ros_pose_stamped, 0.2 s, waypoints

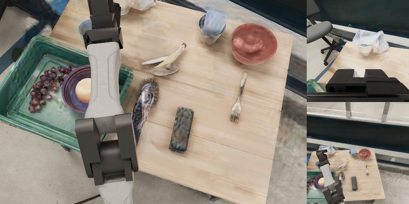R 594 300 95, 71 39 -58, 34 -92 -20, 3. Camera 148 1 756, 37 12 -92, 31 -95 0
pose: {position: {x: 0.5937, y: 0.3004, z: 0.0951}, orientation: {x: -0.882, y: -0.111, z: -0.426, w: 0.167}}
gripper: {position: 0.0030}

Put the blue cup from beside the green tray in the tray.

pose: {position: {x: 0.5701, y: 0.3026, z: 0.2233}, orientation: {x: -0.824, y: -0.069, z: -0.532, w: 0.181}}
gripper: {position: 0.0000}
